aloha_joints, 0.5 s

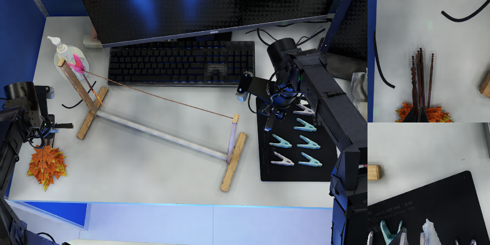R joints 16 120 104 -66 -8 -56, 414 -163 89, 4 16 -99, 95 -32 -2, 16. L joints 16 91 63 -36 -8 14, 349 426 90, 31 25 -92, 10 -97 -23, 2. Camera 7 -19 987, 38 8 -92, 5 -100 -6
[0.276, 1.593, 1.096, -0.629, -0.146, 0.247, 0.03, 0.282, 2.091, 1.808, -1.153, -0.135, -0.972, 0.18]

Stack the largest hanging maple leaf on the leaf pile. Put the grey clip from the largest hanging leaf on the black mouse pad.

[0.248, 1.789, 1.229, -0.750, -0.301, 0.147, 0.00, 0.266, 2.111, 1.698, -1.098, -0.023, -0.992, 0.00]
